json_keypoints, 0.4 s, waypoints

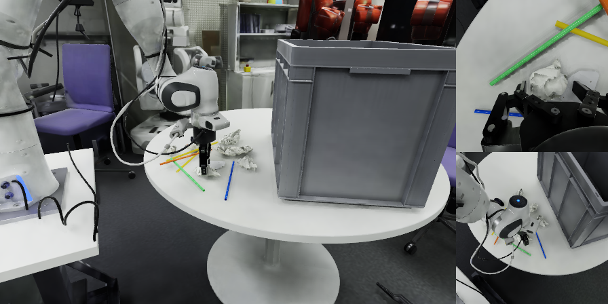R 508 -20 15, 0 0 -100, 44 90 0, 87. Camera 223 -810 458, 39 83 -41, 91 -42 0
{"arm": {"points": [507.8, -20.2, 134.7, 484.7, -68.1, 14.7, 531.0, 27.8, 14.7]}}

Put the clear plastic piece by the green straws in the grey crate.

{"arm": {"points": [507.8, -20.2, 134.7, 493.4, -50.2, 14.7, 522.3, 9.8, 14.7]}}
